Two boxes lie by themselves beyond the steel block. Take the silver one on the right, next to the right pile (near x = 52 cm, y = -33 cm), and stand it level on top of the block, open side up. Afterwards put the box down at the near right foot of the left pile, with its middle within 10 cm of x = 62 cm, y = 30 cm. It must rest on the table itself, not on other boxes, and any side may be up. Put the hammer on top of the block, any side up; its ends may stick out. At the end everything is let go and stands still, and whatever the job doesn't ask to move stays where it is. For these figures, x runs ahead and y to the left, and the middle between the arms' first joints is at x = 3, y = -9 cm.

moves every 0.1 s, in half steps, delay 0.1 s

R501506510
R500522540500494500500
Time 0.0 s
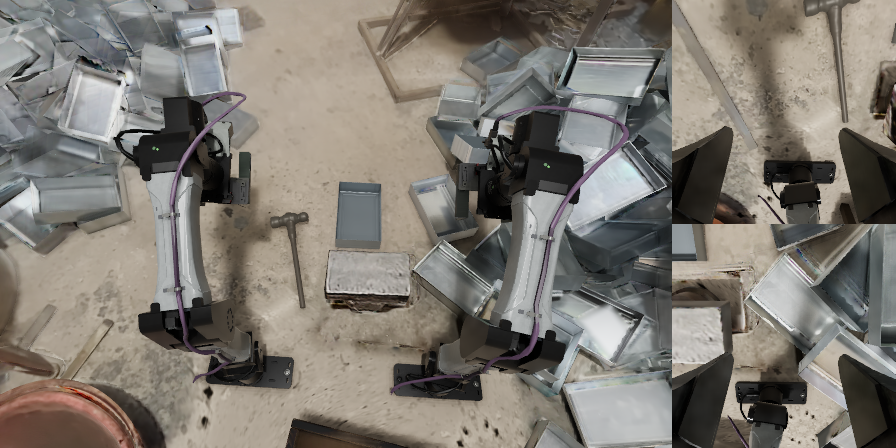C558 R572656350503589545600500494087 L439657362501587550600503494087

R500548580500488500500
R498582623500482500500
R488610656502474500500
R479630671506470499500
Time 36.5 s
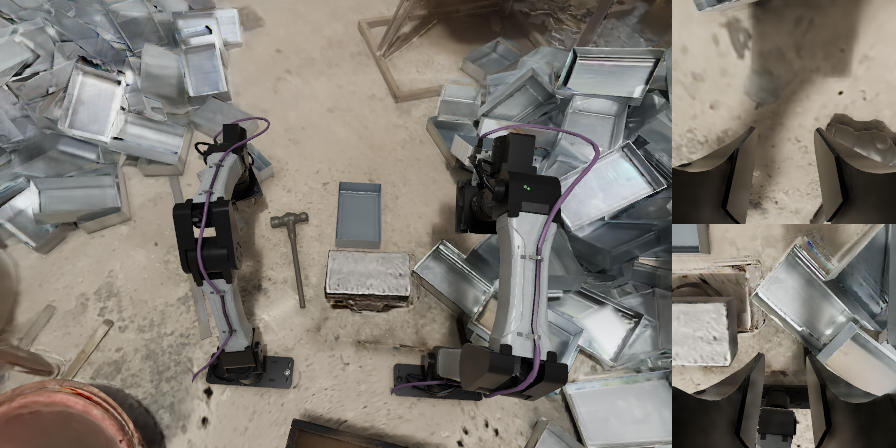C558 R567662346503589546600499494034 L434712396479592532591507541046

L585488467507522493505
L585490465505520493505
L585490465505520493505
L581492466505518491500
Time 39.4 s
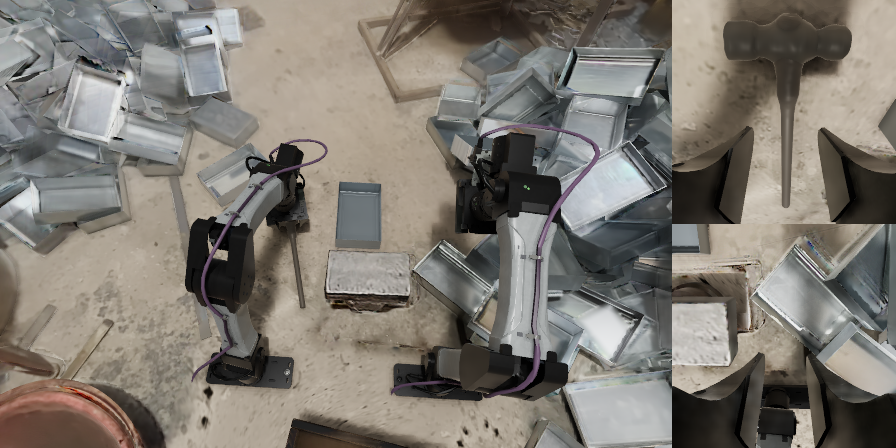C558 R567662346503589546600499494034 L465712380492594534599503516052

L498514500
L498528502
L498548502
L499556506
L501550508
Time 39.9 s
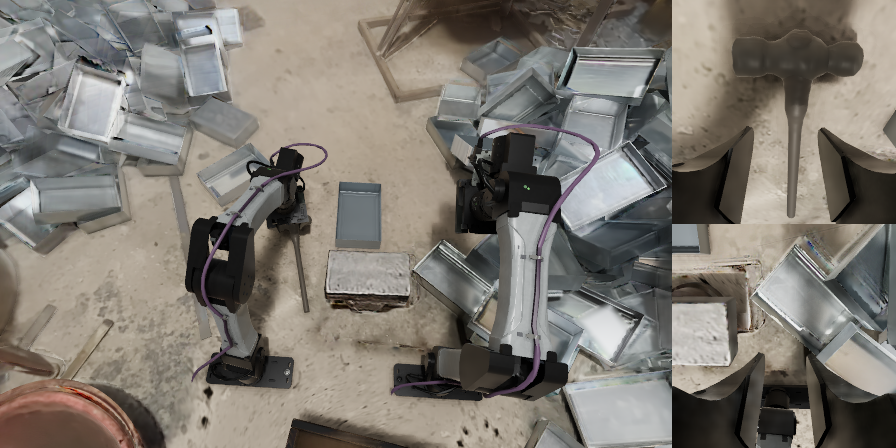C558 R567662346503589546600499494034 L465716380492594534599503516052

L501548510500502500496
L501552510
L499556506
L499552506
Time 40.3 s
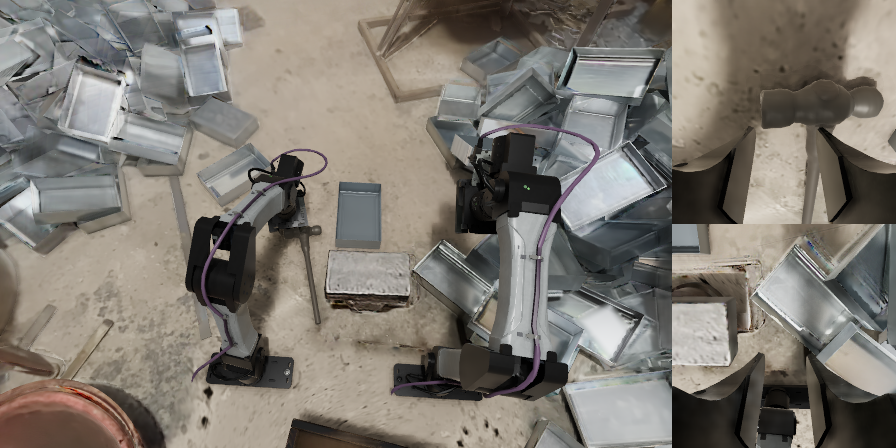C558 R567662346503589546600499494034 L465720380493593536599502516049

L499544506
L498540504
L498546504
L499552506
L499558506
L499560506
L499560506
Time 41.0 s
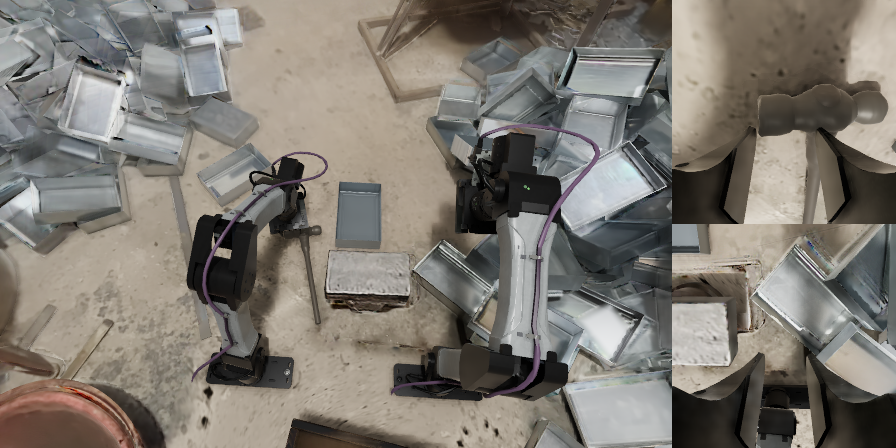C558 R567662346503589546600499494034 L465722380493593536599501516048

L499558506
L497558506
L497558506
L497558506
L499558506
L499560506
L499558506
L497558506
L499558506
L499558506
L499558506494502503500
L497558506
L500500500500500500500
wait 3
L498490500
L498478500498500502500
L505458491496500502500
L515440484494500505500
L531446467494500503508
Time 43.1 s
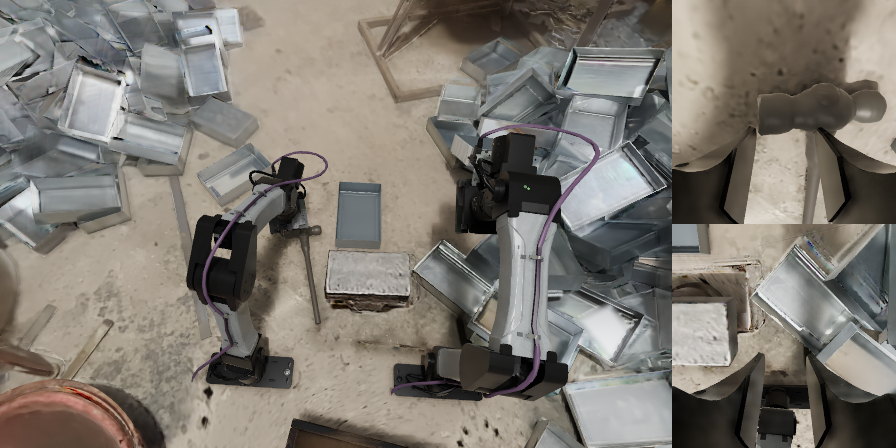C558 R567662346503589546600499494034 L466721380493593536599501516048

L543462447496500502508
L538486438494498505509
L528508437495496507505
L507524453493494509500
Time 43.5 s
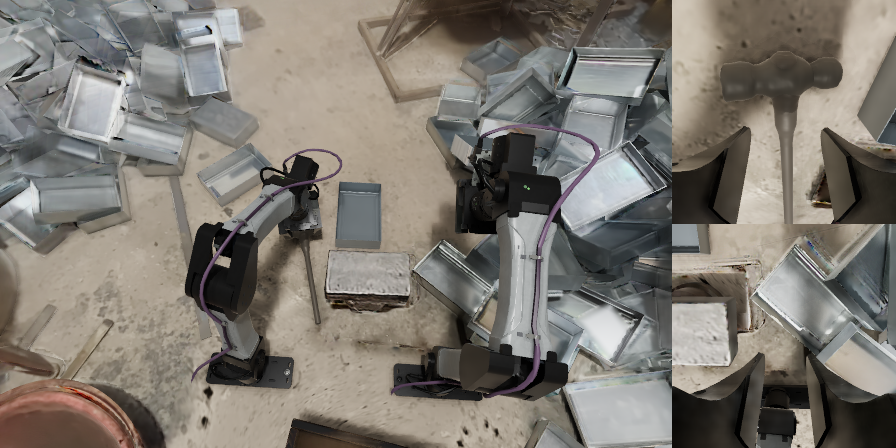C558 R567662346503589546600499494034 L475716375497593537599498513058

L493528473495494509500
L487524491499494506500
L488524501501494506500
L488530505503496506494
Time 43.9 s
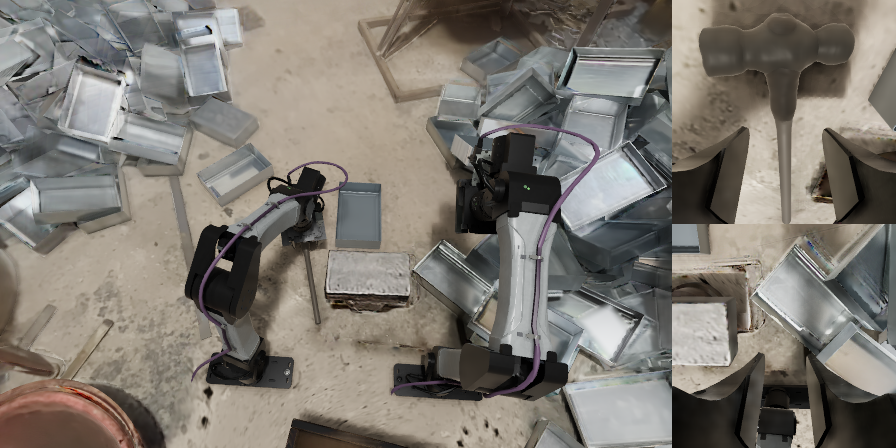C558 R567662346503589546600499494034 L476720370495594533599500514060

L491534507503496506494
L490536505501498506500
L491534507501498506500
L491528507499498506500
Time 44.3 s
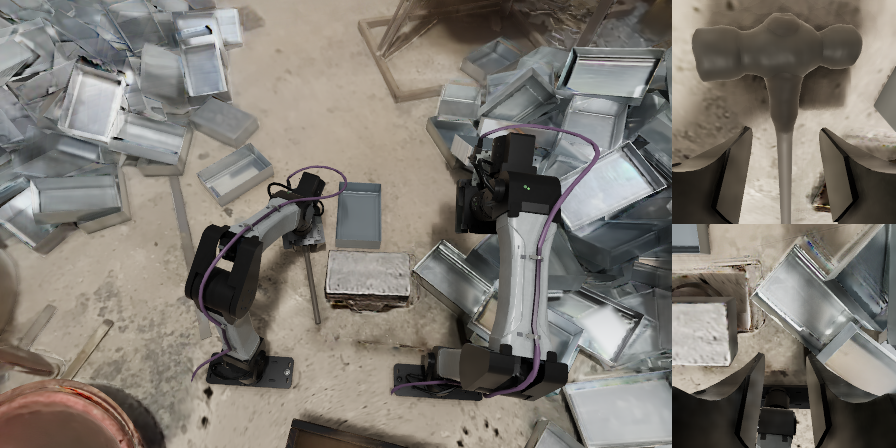C558 R567662346503589546600499494034 L476723370495594534599500514055

L490532505499498508500
L490534503497498508500
L488538499497498508500
L488538499497498508500
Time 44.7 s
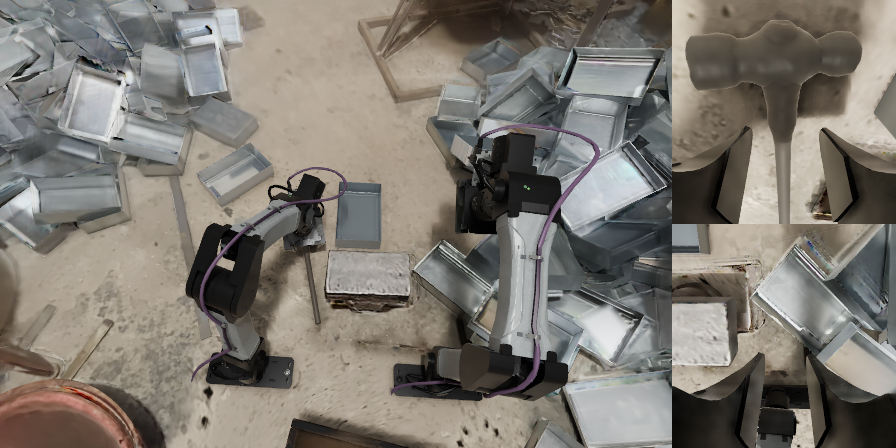C558 R567662346503589546600499494034 L476725370496593535599499515055

L488534501497498508500
L488526503497498508500
L488522503497498508500
L488520501497498508500
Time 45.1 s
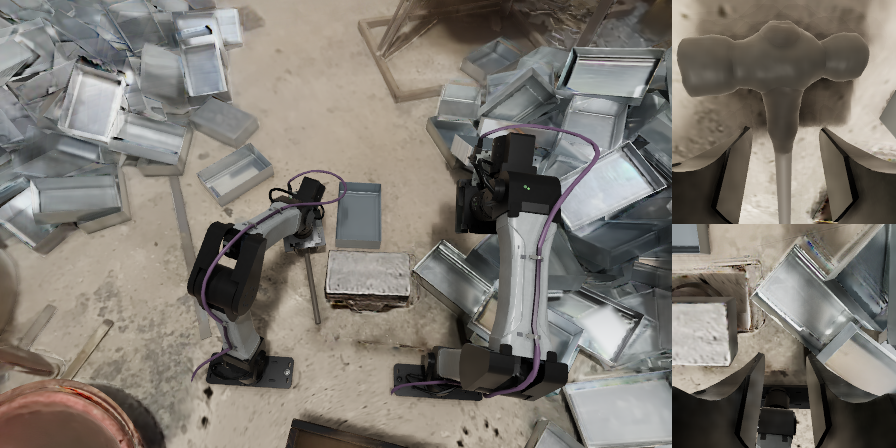C558 R567662346503589546600499494034 L476727370496593535599499515055

L488520499495498509500
L488520499495498509500
L490516497495498507500
L494506499
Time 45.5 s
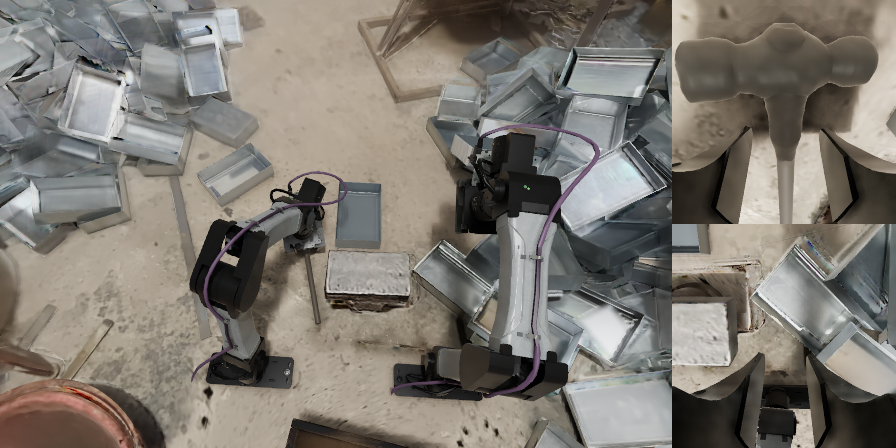C558 R567662346503589546600499494034 L476729370494594534599501515055

hold
hold
hold
hold
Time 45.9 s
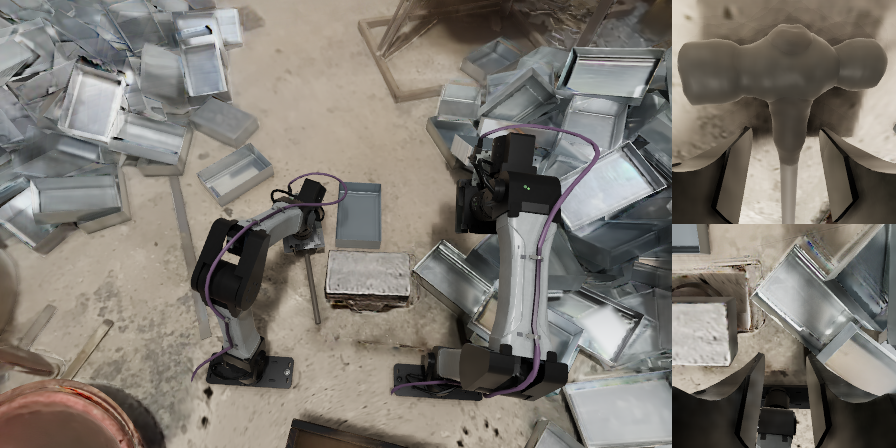C558 R567662346503589546600499494034 L475730370492594534599503515055

L500498500500500500460
L500498500500500500460
L500498500500500500463
L498498500500500502478
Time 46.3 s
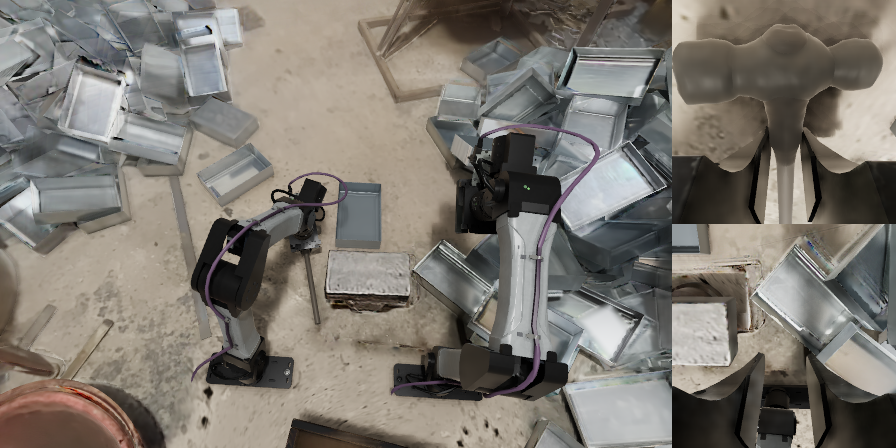C558 R567662346503589546600499494034 L476730370493594534599502515023

L498498498500500502478
L498498500500500502478
L496484500500502502490
L498470500
L498436500500508502490
L500402500500512502490
L507366505504522500490
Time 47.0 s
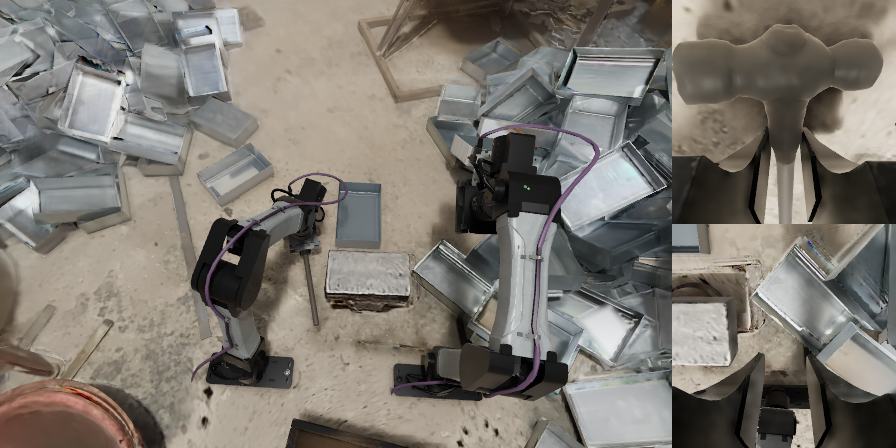C558 R567662346503589546600499494034 L474729368491595530599505514023

L518334520514532495490
L521354530521528490490
L524350524523536486490
L525346510521544486490
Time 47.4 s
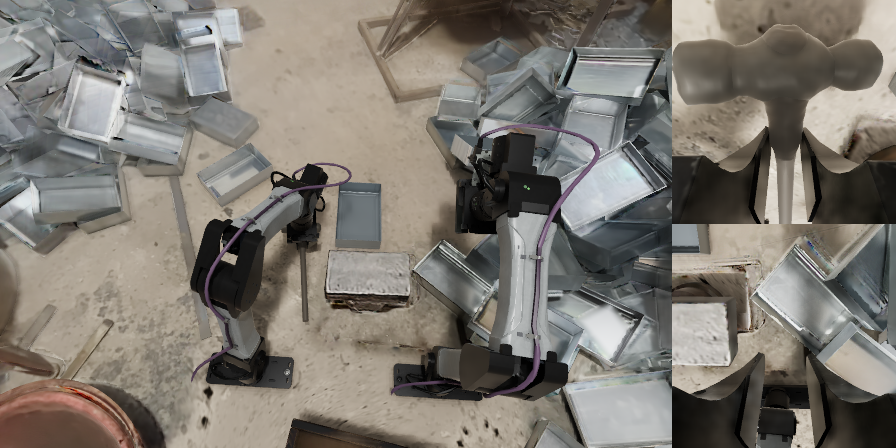C558 R567662346503589546600499494034 L474718368491596526600508504023

L528340499517550486490
L526360501521538486490
L528360501524540483490
L526372501522534484490
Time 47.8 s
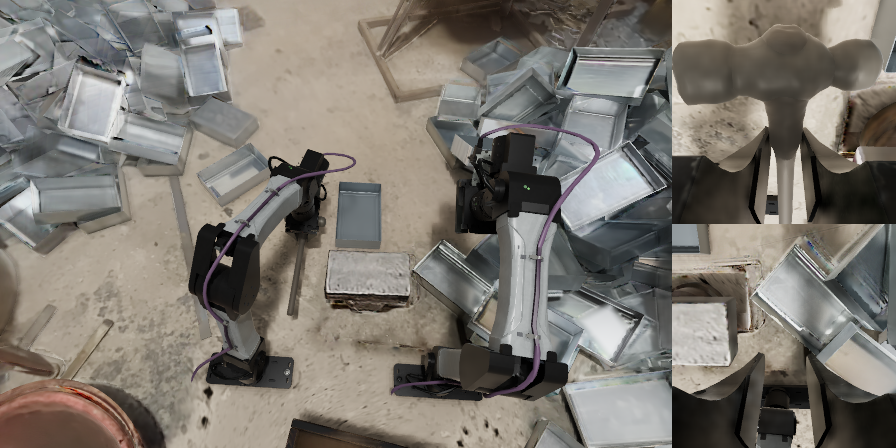C558 R567662346503589546600499494034 L476707368497597524599507486023

L522376502523532486490
L520392504523524486490
L519406506524516483490
L519416508524512483490
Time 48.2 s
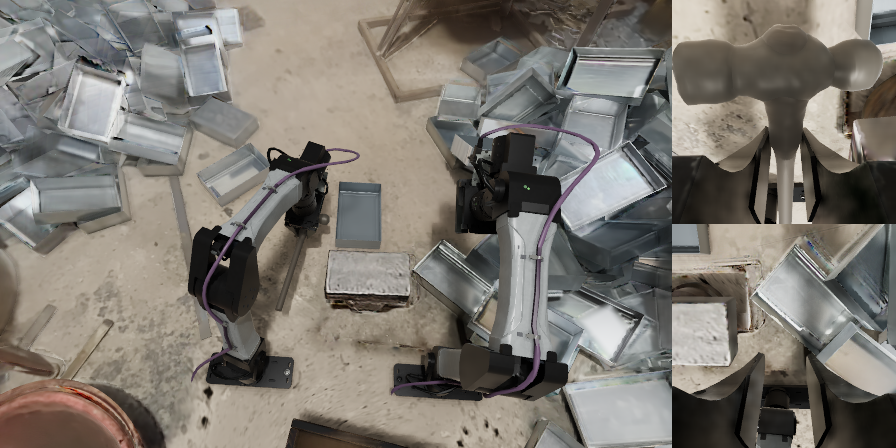C558 R567662346503589546600499494034 L477701367500597523597506475023

L519418508524508483490
L519416512526508483490
L520416514526506481490
L519422512526506483490
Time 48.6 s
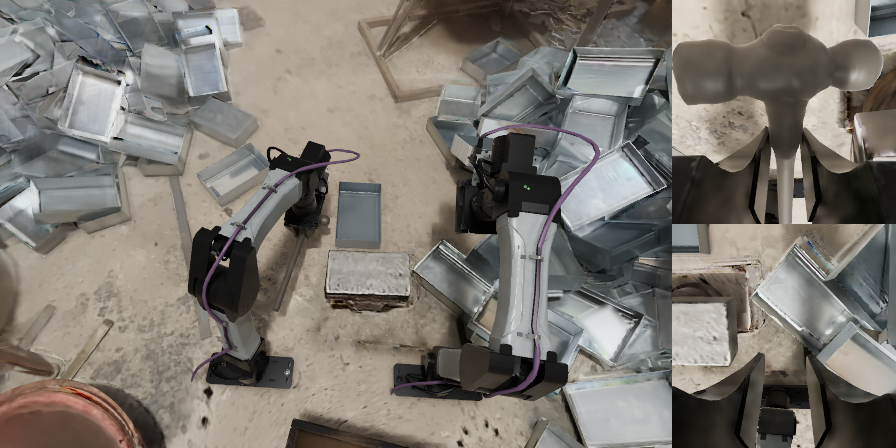C558 R567662346503589546600499494034 L477700366501597522596506473023

L513436511523504486490
L509458505517502490490
L505482506510500495490
L503498506
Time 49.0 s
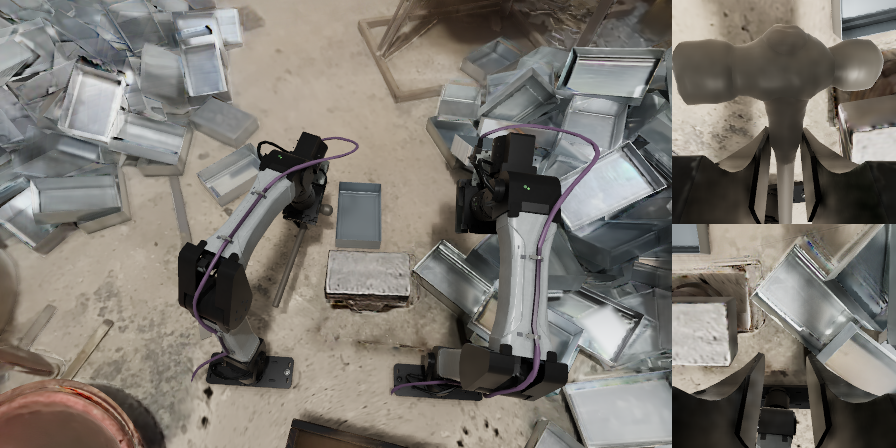C558 R567662346503589546600499494034 L478691367507594532596503471023

L503506508
L503506508
L503506508
L503504508
L503506508
L503506508
L503504508
L503504506
L503504506
L500506504
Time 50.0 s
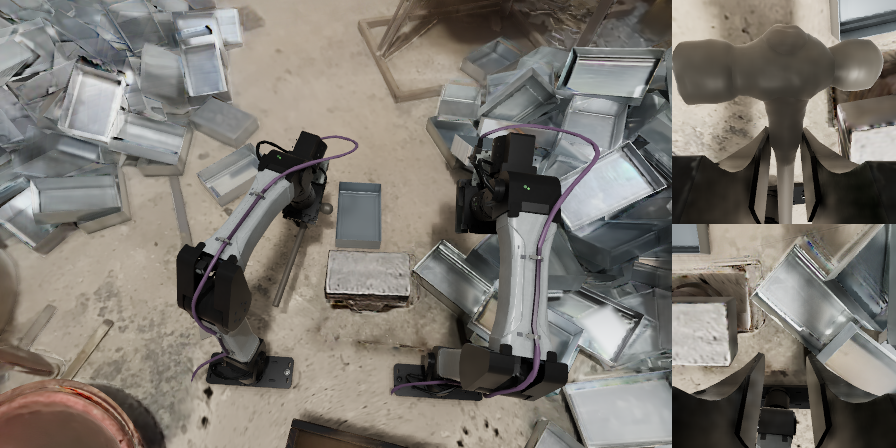C558 R567662346503589546600499494034 L479690367507594533596503471023

L500506502
L500506500
L500506498
L500506498
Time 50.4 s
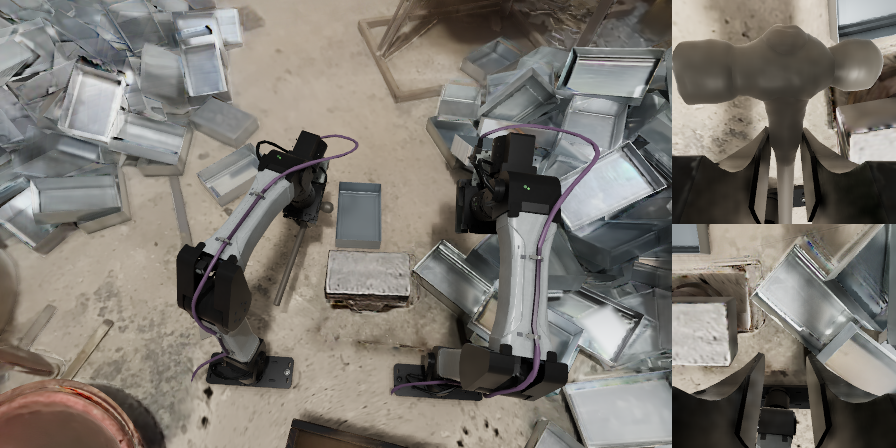C558 R567662346503589546600499494034 L479690368508594534596503471023

L500506498
L500506498
L500506498
L500506498
L500504498
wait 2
L509502493498510500490
L519504486498518500490
L534504475498534500490
L543502466498546500490
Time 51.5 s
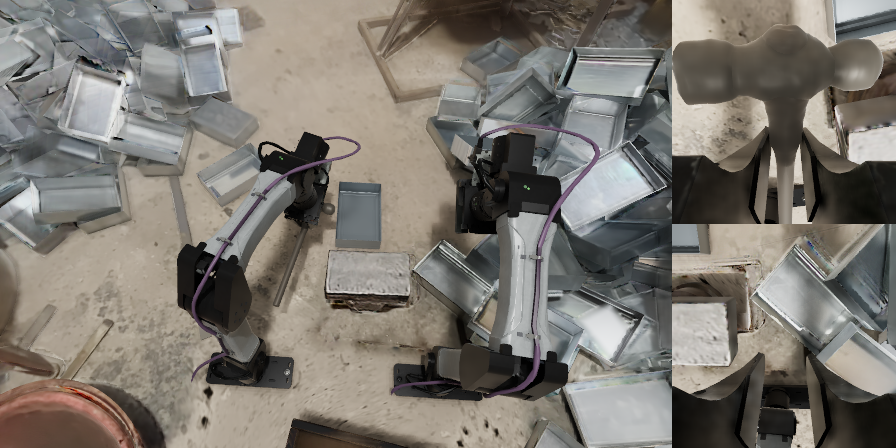C558 R567662346503589546600499494034 L480691367509594533595503467023

L550498461500554500490
L550492459502558498490
L548488459502558498490
L546486459502558498490
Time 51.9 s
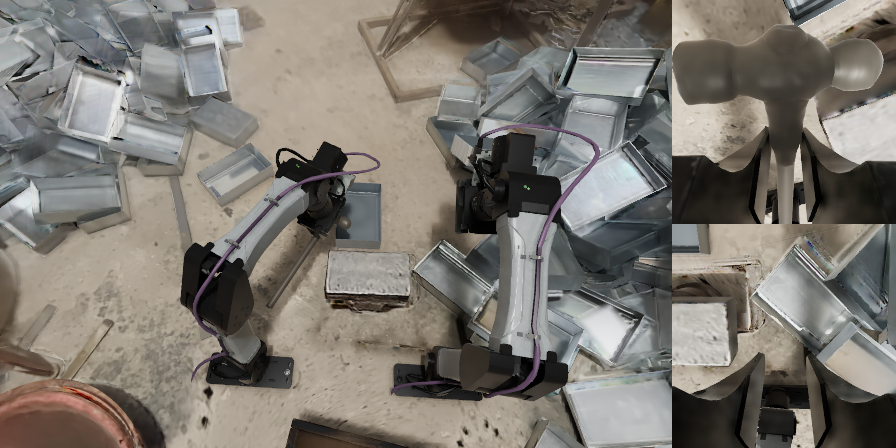C558 R567662346503589546600499494034 L489693361516595528583502445023

L546482459504560496490
L546482455502560496490
L548482453502560496490
L548482453502560496490
